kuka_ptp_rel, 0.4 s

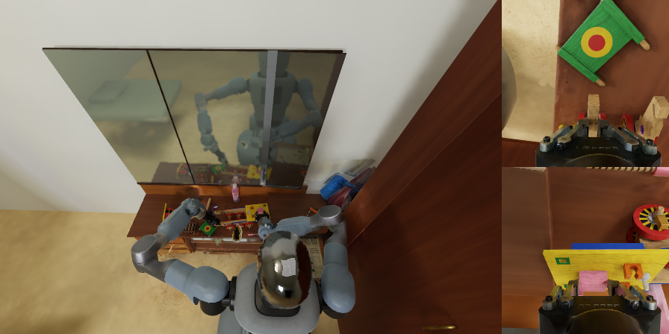R joints 19 73 -88 97 -68 -16 -63, 559 37 94, 76 11 -64, -15 99 -1, 40. L joints -3 -24 55 -78 151 -8 -58, 472 306 69, 8 -49 -87, 99 17 0, 14. Camera -124 76 1340, 66 2 -75, 3 -100 0

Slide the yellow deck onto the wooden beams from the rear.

R: PTP_REL {A1 1.20, A2 -2.30, A3 0.07, A4 1.96, A5 0.38, A6 1.00, A7 1.56}
R: GRIP(0.0)
L: PTP_REL {A1 -0.10, A2 0.00, A3 0.06, A4 0.08, A5 -0.02, A6 0.04, A7 -0.07}
L: GRIP(0.0)
